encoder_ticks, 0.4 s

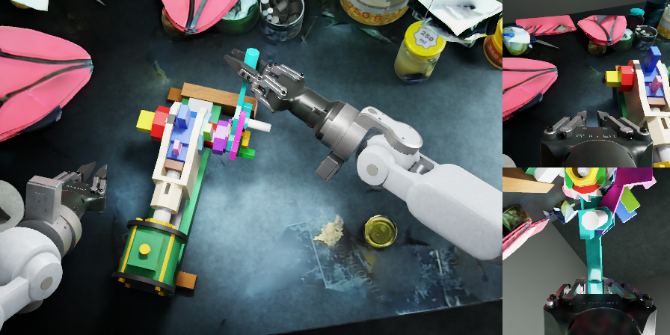R joints -41 47 -24 90 -95 -11 16, 604 -62 236, 74 67 6, -56 56 61, 27. L joints -27 -21 99 -117 -95 11 -25, 503 191 155, 64 -31 -71, -44 -90 0, 18. Camera 91 33 1278, 30 -7 -95, -23 -97 0
1579,2581,1776,3068,965,1922,2227,27,1745,1811,3175,715,970,2168,1766,18

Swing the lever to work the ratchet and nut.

1632,2660,1834,2873,1345,2265,2149,25,1745,1811,3175,715,970,2168,1766,17
